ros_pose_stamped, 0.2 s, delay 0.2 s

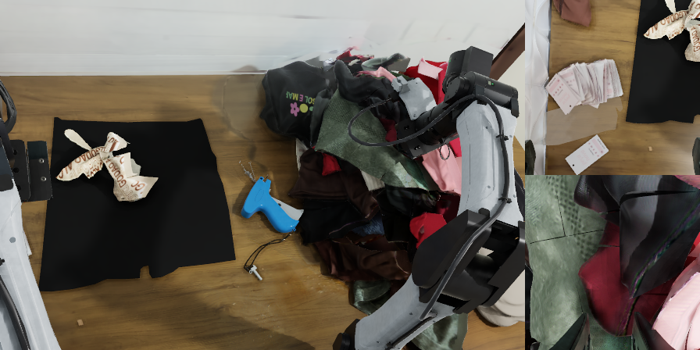R 335 -411 247, 37 -20 -91, 18 -94 28, 28. L 278 279 313, 49 0 -87, 1 -100 1, 98. Camera -102 201 872, 49 -38 -78, -28 -92 27
right_pose: {position: {x: 0.3351, y: -0.4112, z: 0.2466}, orientation: {x: 0.971, y: 0.114, z: 0.174, w: 0.122}}
right_gripper: {position: 0.0284}
left_pose: {position: {x: 0.2781, y: 0.2791, z: 0.3131}, orientation: {x: 0.968, y: 0.008, z: 0.253, w: 0.003}}
left_gripper: {position: 0.0982}

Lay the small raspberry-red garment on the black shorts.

right_pose: {position: {x: 0.3381, y: -0.4109, z: 0.2379}, orientation: {x: 0.971, y: 0.121, z: 0.172, w: 0.116}}
right_gripper: {position: 0.0296}
left_pose: {position: {x: 0.2782, y: 0.2791, z: 0.3132}, orientation: {x: 0.967, y: 0.008, z: 0.253, w: 0.003}}
